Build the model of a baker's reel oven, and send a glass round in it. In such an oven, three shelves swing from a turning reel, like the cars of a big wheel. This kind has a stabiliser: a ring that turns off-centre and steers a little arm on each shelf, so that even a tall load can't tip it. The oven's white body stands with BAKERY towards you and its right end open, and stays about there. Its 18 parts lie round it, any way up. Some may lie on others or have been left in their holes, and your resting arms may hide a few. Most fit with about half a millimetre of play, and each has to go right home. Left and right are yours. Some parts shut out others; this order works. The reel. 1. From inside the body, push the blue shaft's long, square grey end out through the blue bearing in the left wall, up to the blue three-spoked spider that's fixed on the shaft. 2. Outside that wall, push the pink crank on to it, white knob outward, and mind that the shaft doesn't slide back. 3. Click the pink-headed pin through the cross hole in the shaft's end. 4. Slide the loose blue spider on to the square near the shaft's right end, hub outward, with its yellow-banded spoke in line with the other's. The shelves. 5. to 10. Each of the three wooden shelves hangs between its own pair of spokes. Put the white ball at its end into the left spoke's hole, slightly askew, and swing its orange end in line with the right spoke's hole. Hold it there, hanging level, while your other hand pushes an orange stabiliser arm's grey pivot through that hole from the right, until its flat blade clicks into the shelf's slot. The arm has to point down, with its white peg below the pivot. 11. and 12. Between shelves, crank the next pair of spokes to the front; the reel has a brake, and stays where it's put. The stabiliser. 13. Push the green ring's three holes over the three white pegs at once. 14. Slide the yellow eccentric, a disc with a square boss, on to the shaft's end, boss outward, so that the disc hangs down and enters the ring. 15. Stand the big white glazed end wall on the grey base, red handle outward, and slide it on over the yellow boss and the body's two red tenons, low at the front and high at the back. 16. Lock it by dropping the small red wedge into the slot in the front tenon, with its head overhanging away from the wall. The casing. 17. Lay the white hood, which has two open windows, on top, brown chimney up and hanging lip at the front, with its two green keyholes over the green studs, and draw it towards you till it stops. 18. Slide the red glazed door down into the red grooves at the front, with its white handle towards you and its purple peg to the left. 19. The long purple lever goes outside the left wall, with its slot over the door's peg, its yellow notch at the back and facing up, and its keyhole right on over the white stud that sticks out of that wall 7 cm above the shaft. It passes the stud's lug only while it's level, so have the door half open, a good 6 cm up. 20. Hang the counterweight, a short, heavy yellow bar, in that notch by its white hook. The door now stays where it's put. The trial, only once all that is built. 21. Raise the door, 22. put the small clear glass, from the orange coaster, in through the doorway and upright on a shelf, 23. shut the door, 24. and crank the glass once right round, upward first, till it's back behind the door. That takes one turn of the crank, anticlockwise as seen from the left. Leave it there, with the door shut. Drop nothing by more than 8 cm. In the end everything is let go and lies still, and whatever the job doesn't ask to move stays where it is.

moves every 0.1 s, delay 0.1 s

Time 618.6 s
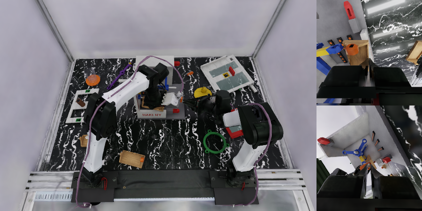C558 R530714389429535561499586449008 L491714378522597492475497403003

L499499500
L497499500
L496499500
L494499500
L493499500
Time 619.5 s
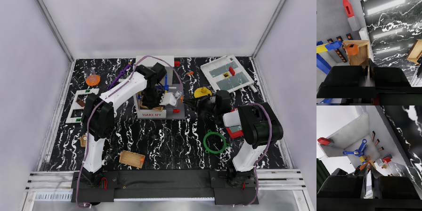C558 R530714389429535561499586449008 L489714378523597492475498403003

L497502501
L497502501
L497502501
L497502501
L498501501
L498501501
L498501501
L498501501
L498501501
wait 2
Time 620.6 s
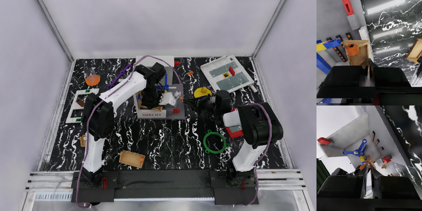C558 R530714389429535561499586449008 L488714378523597492475497403003

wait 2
L501500502500492500498
L502500505499485500498
L503500507499482500498
L504500508499481500498
L504500509499484500498
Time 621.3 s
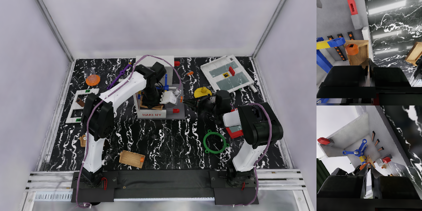C558 R530714389429535561499586449008 L489713379524597494482498402003

L503501509499485501498
L502502506499489501498
L501502505499492501498
L500502503499494501498
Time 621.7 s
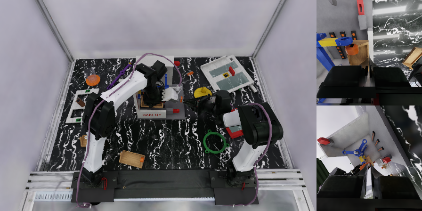C558 R530714389429535561499586449008 L490713381525597496492498400003

L500501503499495501498
L500502503499495501498
L500502503499495501498
L500502502499497501498
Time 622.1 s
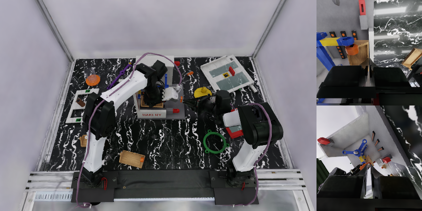C558 R530714389429535561499586449008 L490713381524597497494498400003

hold
hold
hold
R493499500
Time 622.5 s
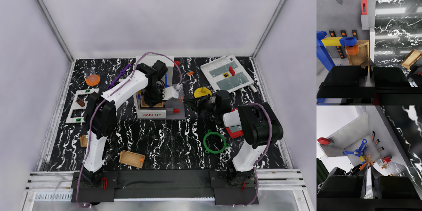C558 R530714389429535561499586449008 L490714381524597497497498400003

R488498500
R484497500
R483497501
R487497502
R490497504
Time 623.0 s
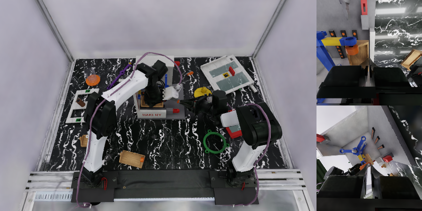C558 R525714388427536559501586449008 L490714381524597497497497400003

R491497504
R490497504
R490497503
R493498503
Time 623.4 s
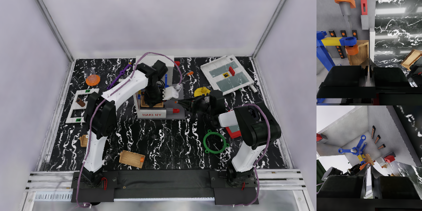C558 R523714388428536559501586448008 L490714381524597497497497400003

R496498504
R498498504
R498498504
R498498503
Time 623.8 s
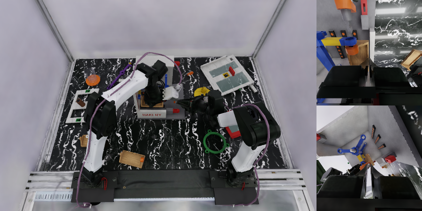C558 R522714388428536559501586448008 L490714381524597497497497400003

R498498503
R498498502
R499498502
R500498502
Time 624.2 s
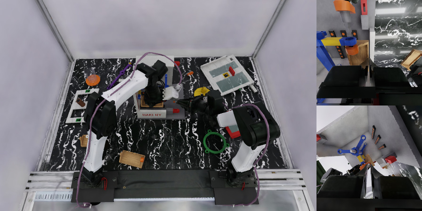C558 R521714389428536560500586448008 L490714381524597497497497400003

hold
hold
hold
hold
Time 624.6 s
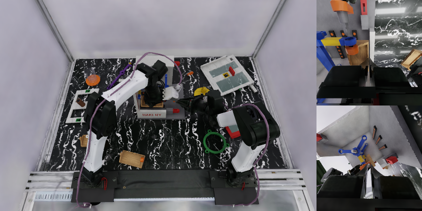C558 R521713389429535560500586449008 L490714381524597497497497400003

hold
R500500501501502500493
R501499502502504500493
R499501500501503500493
R498504497
R497506496
R496507495
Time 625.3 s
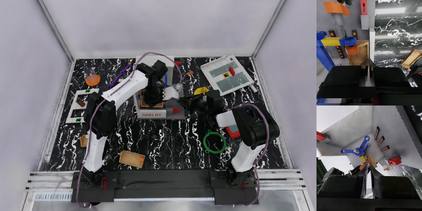C558 R521712390430533563498587451008 L490714381524597497497497400003

R496507495497500499493
R496507495
R497506496
R496506495498499499493
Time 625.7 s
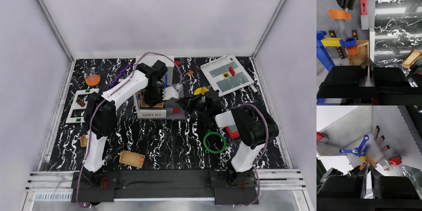C558 R519712390430534563498587451008 L490714381524597497497497400003

R496506495
R496506495
R496505494
R496504494
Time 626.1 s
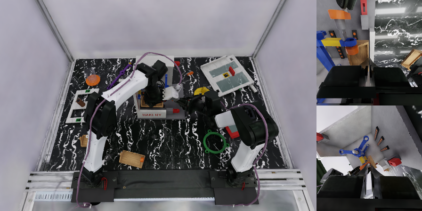C558 R519713390431534564498587451008 L490714381524597497497497400003

R496504494
R496504494
R496504495
R497504495
R497504495
R497504495
R497504495
R497504495
R497504495
R497504495
R497503495
R498503495
R498503495
R500503496
R503502497
R504502497
R506501498500499500493
R509501499
R511500500500500500493
R510500499
R510500499
R510500499
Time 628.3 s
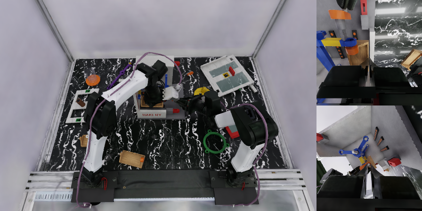C558 R519713390431534564498587451008 L490714381524597497497497400003

R510501499
R510501499
R508500499
R508499502
R507498504
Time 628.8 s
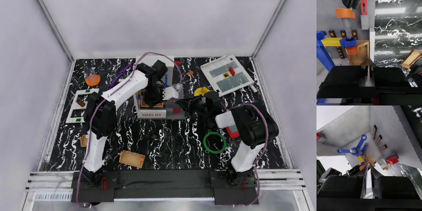C558 R520714389429535562499587450008 L490714381524597497497497400003

R504497504
R502497502
R501497502
R501497502
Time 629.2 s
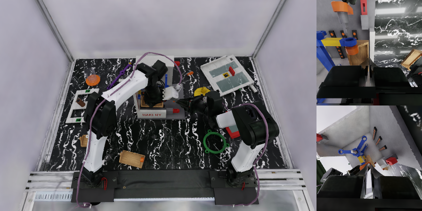C558 R521713389430535562499587450008 L490714381524597497497497400003

R501499502
R501500502
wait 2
R499502499499501499493
R498503497498501497493
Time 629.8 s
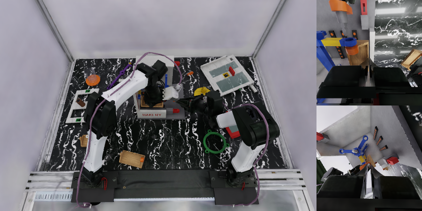C558 R521713389430534563499587451008 L490714381524597497497497400003

R498503496
R499502497
R497502497
R497504497
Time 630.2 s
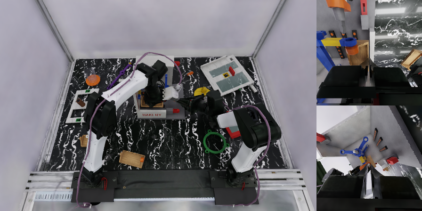C558 R522713390432536564499587450008 L490714381524597497497497400003

R497503497
R496502497
R496502497
R497501498
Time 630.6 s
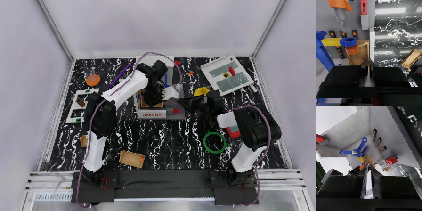C558 R522713389432537563500586449008 L490714381524597497497497400003

R498501499
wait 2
R498500501
R497500502501501501493
R495500502
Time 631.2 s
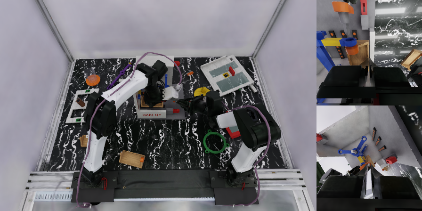C558 R521713389432537563500586449008 L490714381524597497497497400003

R495500502
R495500502
R495500502500500501493
R497500503
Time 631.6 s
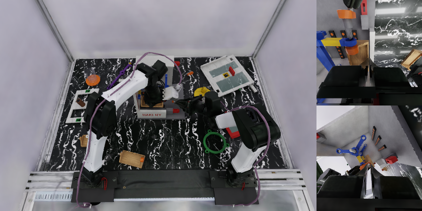C558 R520714388432537563501586450008 L490714381524597497497497400003

R498500503
R499500504
R499500503
R499500503
R499500503
R499499503
R499499503
R499499503
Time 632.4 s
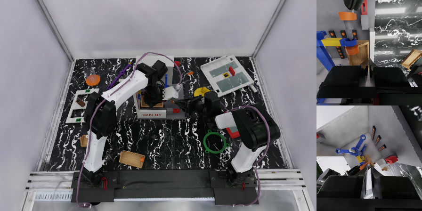C558 R519714388432538563501586449008 L490714381524597497497497400003

R499498503
R499498502
R499498502
R499498502
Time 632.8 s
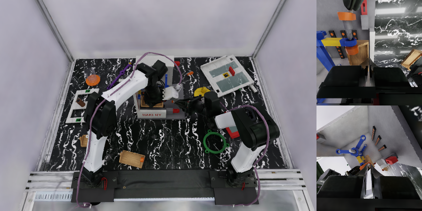C558 R519714388432537563500586449008 L490714381524597497497497400003

R499498502
R500499501
hold
hold
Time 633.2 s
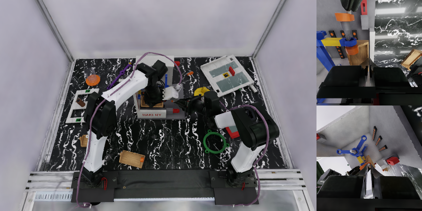C558 R519714389432537563500586450008 L490714381524597497497497400003

hold
R499500500500501500493
R498501501500502500493
R495500501
R494500501
R494499502
R494499502
R494498502500501500493
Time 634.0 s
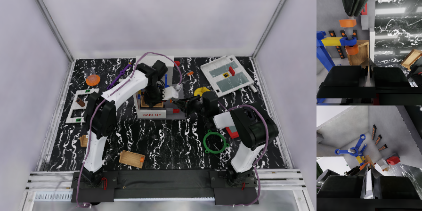C558 R517714389432537563500586449008 L490714381524597497497497400003

R493499501
R495499501
R497500501
hold
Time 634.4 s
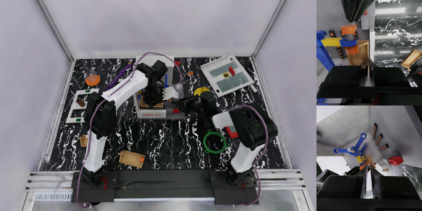C558 R515713389432537563501587450008 L490714381524597497497497400003

hold
R497499499500499501493
R494498497500498501493
R492497496500497501493
R490497495501496502493
R489496494501496502493
R488496494501495502493
R486495493501495501493
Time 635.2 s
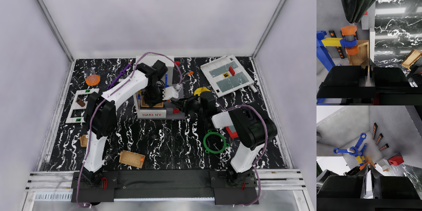C558 R515713389432537563500586450008 L490714381524597497497497400003

R484495493501495501493
R485496493501495501493
R488496493501495502493
R490496493501495502493
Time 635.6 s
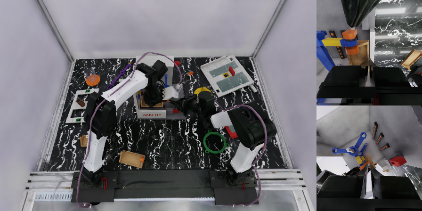C558 R513713389432537563501586450008 L490714382524597497497497400003

R490496492501495502493
R490496492501495502493
R491496492501495502493
R491496493502495501493
